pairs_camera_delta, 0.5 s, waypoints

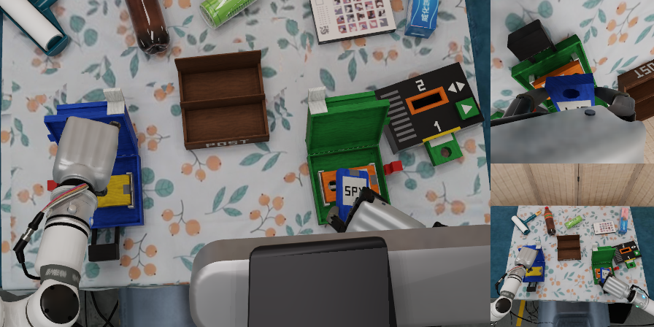R 179 84 988, -20 -21 96, -93 -26 -25, 54, tips -9 66 129, -8 140 137, -14 92 79, -32 91 75, -51 96 71. L -222 -3 962, -2 19 98, 12 -98 19, 79, tips -4 50 136, -4 146 145, 8 87 85, 26 89 81, 44 95 78. Camera 1102, 0 -19 -98

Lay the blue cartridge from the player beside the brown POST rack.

R: position x=-90 y=-35 z=+62 rotation rx=+3.7 ry=+10.9 rz=-17.0 grip=-45 thumb thumb_x=+0 thumb_y=+0 thumb_z=+0 index index_x=+0 index_y=+0 index_z=+0 | L: position x=+0 y=+0 z=+0 grip=+6 thumb thumb_x=+0 thumb_y=+0 thumb_z=+0 index index_x=+0 index_y=-1 index_z=+0
